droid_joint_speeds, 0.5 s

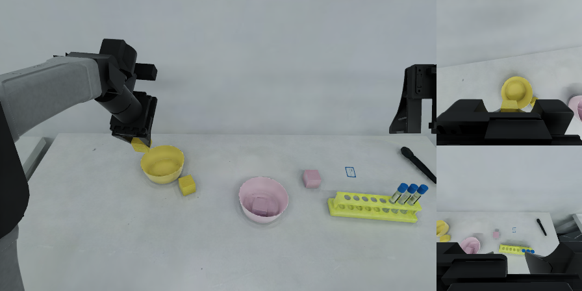R joints 1 72 72 -41 1 1, 338 -298 283, 74 0 -67, 0 -100 0, 73. L joints -8 114 97 -43 3 1, 458 231 138, 49 -11 -86, -18 -98 3, 31. Camera -18 55 586, 72 -2 -69, -1 -100 1

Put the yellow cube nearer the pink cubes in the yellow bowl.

[0.00, 0.00, 0.00, 0.00, 0.00, 0.00, 0.01, -0.12, 0.15, 0.17, 0.00, -0.12, -0.22, 1.00]
